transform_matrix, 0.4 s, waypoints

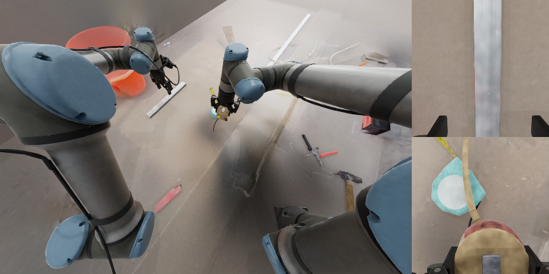R 525 -84 116, 0 0 -100, -34 -94 0, 69. L 725 282 73, 0 0 -100, -56 -83 0, 87. Camera 122 1 650, 43 1 -90, 1 -100 -1
right matrix: 0.940 -0.342 -0.003 0.525 -0.342 -0.940 0.001 -0.084 -0.003 0.000 -1.000 0.116; gripper: 0.069
left matrix: 0.827 -0.563 -0.001 0.725 -0.563 -0.827 0.003 0.282 -0.002 -0.002 -1.000 0.073; gripper: 0.087

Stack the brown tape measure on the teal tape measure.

right matrix: 0.940 -0.341 -0.005 0.603 -0.341 -0.940 0.000 -0.060 -0.005 0.002 -1.000 0.078; gripper: 0.029
left matrix: 0.827 -0.563 0.000 0.725 -0.563 -0.827 0.003 0.282 -0.002 -0.003 -1.000 0.073
